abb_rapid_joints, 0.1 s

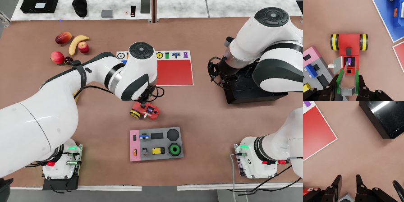R joints 76 -37 -30 -148 -22 116 92, 285 -270 302, 5 -1 -100, -52 -86 -2, 30. L joints 32 -28 -92 -125 -33 123 -104, 238 47 223, 1 -1 -100, 89 -46 1, 37. Camera -56 18 936, 36 1 -93, 0 -100 -2
T_ROB_R: MoveAbsJ [75.8,-37.1,-30.3,-147.8,-22.2,115.9,92.4], vmax, fine, tool0;
T_ROB_R: g_MoveTo 30.3;
T_ROB_L: MoveAbsJ [31.9,-27.7,-91.7,-125.3,-32.9,123.1,-103.5], vmax, fine, tool0;
T_ROB_L: g_MoveTo 36.5;

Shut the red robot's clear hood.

T_ROB_R: MoveAbsJ [80.4,-23.6,-20.0,-141.7,-22.5,118.5,105.3], vmax, fine, tool0;
T_ROB_L: MoveAbsJ [19.1,-27.2,-72.2,-133.4,-32.3,120.9,-97.5], vmax, fine, tool0;
T_ROB_L: g_MoveTo 36.4;
